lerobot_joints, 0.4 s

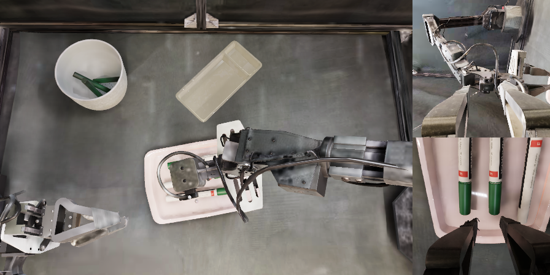R joints -13 20 14 0 56 -25, 96 -70 36, -1 -1 -100, 98 22 -1, 22. L joints -2 -14 74 -4 -60 87, 2 110 221, 1 -100 1, -10 -1 -99, 31. Camera -3 -5 703, 25 -1 -97, 1 -100 1
{"right_j1.pos": -13.2, "right_j2.pos": 19.5, "right_j3.pos": 13.8, "right_j4.pos": 0.2, "right_j5.pos": 55.9, "right_j6.pos": -25.5, "right_grip.pos": 34, "left_j1.pos": -2.1, "left_j2.pos": -14.3, "left_j3.pos": 73.8, "left_j4.pos": -4.0, "left_j5.pos": -60.4, "left_j6.pos": 86.7, "left_grip.pos": 48}

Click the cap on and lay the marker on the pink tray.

{"right_j1.pos": -13.2, "right_j2.pos": 13.5, "right_j3.pos": 16.7, "right_j4.pos": 0.2, "right_j5.pos": 58.4, "right_j6.pos": -25.4, "right_grip.pos": 33, "left_j1.pos": -2.1, "left_j2.pos": -14.3, "left_j3.pos": 73.8, "left_j4.pos": -4.0, "left_j5.pos": -60.4, "left_j6.pos": 86.7, "left_grip.pos": 50}
